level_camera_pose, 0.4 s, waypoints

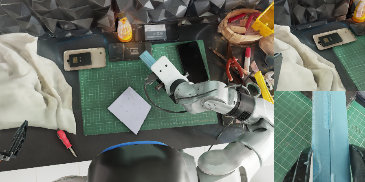R 72 605 197, -36 70 62, 74 -20 65, 27. L -289 460 36, 24 29 93, 97 -2 -24, 82. Camera 685, 0 98 22, 100 0 0
R518651299464570562574480565027 L428615259524529593597498476082

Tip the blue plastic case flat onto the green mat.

R515653301457566562549459577000
